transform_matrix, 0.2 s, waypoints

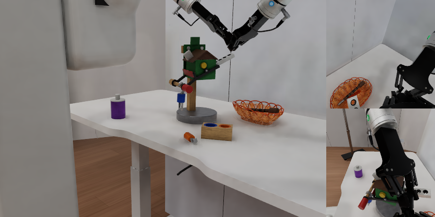R 411 -128 251, 10 73 -68, 99 -6 8, 8. L 411 -107 280, 26 -72 -64, -82 -52 25, 24. Camera -362 -607 282, 69 68 -24, 70 -71 0
right matrix: -0.022 0.995 0.101 0.411 0.682 -0.059 0.729 -0.128 0.731 0.085 -0.677 0.251; gripper: 0.008
left matrix: 0.514 -0.816 0.264 0.411 -0.459 -0.521 -0.719 -0.107 0.725 0.248 -0.642 0.280; gripper: 0.024

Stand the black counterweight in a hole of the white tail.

right matrix: -0.022 0.995 0.101 0.411 0.681 -0.059 0.730 -0.128 0.732 0.085 -0.676 0.251; gripper: 0.023
left matrix: 0.515 -0.816 0.263 0.411 -0.459 -0.521 -0.720 -0.107 0.724 0.250 -0.643 0.280; gripper: 0.000
